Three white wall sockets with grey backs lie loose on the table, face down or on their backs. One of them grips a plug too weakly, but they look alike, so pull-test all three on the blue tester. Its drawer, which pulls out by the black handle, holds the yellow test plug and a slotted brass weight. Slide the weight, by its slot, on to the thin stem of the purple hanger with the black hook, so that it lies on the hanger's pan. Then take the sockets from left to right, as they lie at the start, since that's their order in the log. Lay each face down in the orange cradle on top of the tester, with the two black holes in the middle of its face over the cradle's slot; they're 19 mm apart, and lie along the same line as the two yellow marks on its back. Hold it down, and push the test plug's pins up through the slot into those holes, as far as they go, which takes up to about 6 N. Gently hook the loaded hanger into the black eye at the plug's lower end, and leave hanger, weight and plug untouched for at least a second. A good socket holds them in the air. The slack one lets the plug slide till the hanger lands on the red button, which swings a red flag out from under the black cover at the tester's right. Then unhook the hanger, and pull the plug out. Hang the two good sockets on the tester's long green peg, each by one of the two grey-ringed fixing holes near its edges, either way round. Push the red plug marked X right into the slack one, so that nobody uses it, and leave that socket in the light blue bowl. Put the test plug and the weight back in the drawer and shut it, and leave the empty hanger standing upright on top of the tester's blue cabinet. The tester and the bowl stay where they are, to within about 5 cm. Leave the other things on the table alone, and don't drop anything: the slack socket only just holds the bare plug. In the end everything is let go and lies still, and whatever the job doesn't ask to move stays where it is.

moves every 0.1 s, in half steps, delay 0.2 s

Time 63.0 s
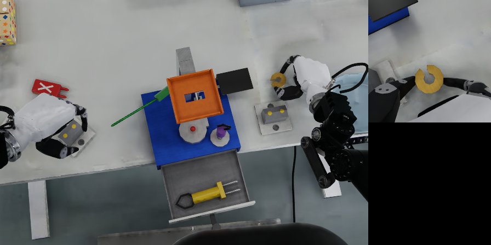C573 R554786361439577520530499595034e592715271 L449748315560576476537500593034e391666245

R500480482500494500490
R498482478500494500490
R500482478500494500490
R500482480500494500490
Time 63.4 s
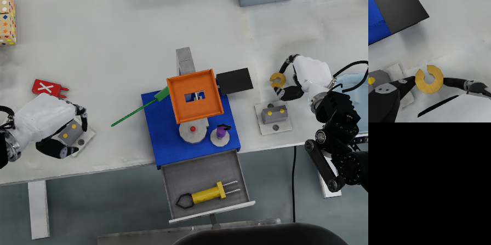C573 R553782358438577518527499596034e597714270 L449748315560576476537500593034e391666245

R500482480500494500490
R498482478502492500490
R500486482
R498494480
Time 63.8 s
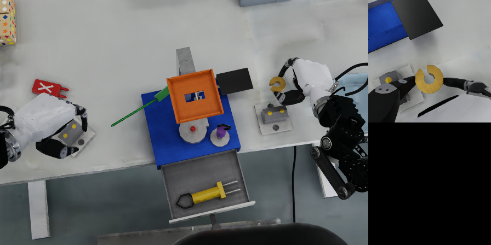C573 R551777354437576515522498598034e602712268 L449748315560576476537500593034e391666245

R492498477500496500490
R488502473
R490500473498496502490
R488500471498496502490
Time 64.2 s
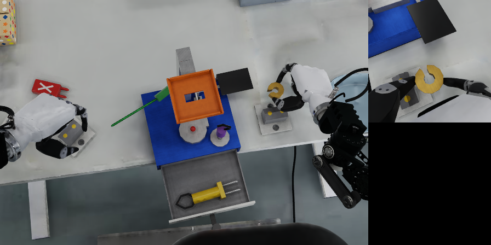C573 R550776350437576514519498598034e605711266 L449748315560576476537500593034e391666245

R490500473500496500490
R488500473500496500490
R492500479
R490502481500496502490
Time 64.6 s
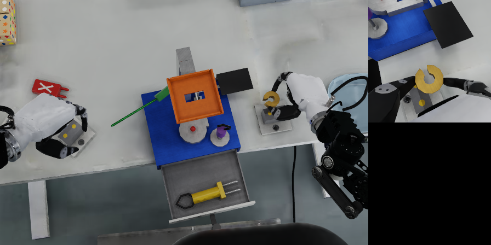C573 R547776344436576512517499599034e607711264 L449748315560576476537500593034e391666245

R484504479500494500490
R480504476
R480502478498496500490
R478504478498494500490
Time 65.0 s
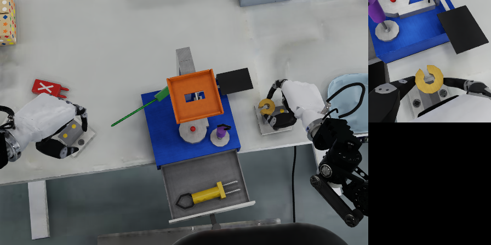C573 R544777340436576510514499599034e607712263 L449748315560576476537500593034e391666245

R478504478500494500490
R478504478500494500490
R482504480
R481502484500496500490
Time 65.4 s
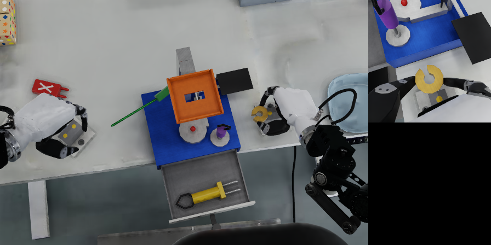C573 R541777337435576507511499599034e607712262 L449748315560576476537500593034e391666245

R481502484
R481502486500496500490
R483504486498496500490
R485502489498496500490
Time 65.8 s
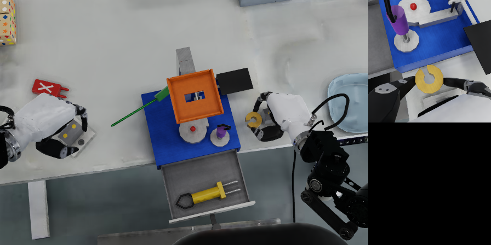C573 R537777334436576506508499600034e607713262 L449748315560576476537500593034e391666245

R487500491
R487500493500496500490
R489500493
R489500493
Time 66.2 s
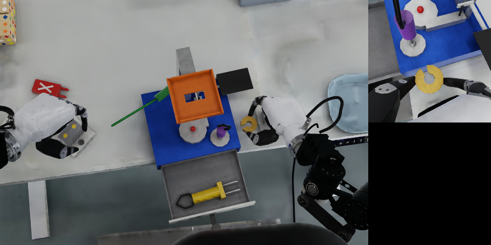C573 R535778331436576504506500600034e606713262 L449748315560576476537500593034e391666245

R488500495502496500490
R488500495
R490500495
R493500493
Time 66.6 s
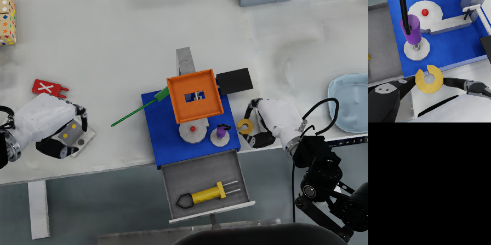C573 R533778330436577503504500600034e605714262 L449748315560576476537500593034e391666245

R491500493500498500490
R491502493
R491500493500496500490
R491500493
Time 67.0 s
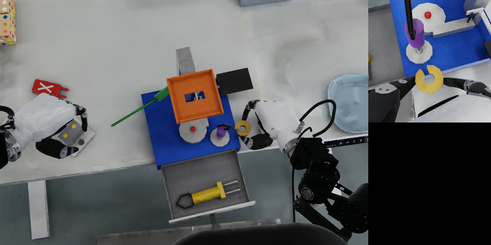C573 R531778329436577503503500600034e605714262 L449748315560576476537500593034e391666245

R491500493
R492500495
R494500497
hold
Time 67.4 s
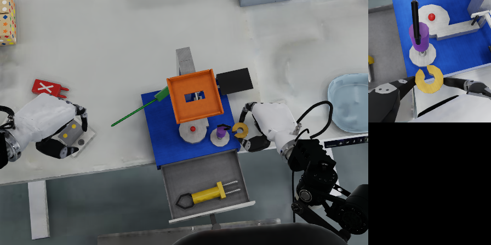C573 R530778328436577502502500600034e605714263 L449748315560576476537500593034e391666245

hold
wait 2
R498498502498488500490
R495496506498478498490
R499492514502478498490
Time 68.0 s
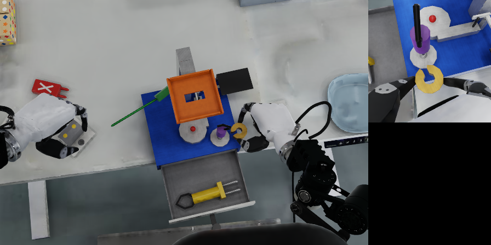C573 R529779328435576500500500600034e605714263 L449748315560576476537500593034e391666245

R501494512502486498490
R499498508500492498490
R494500505500492500490
R492500503500492502490
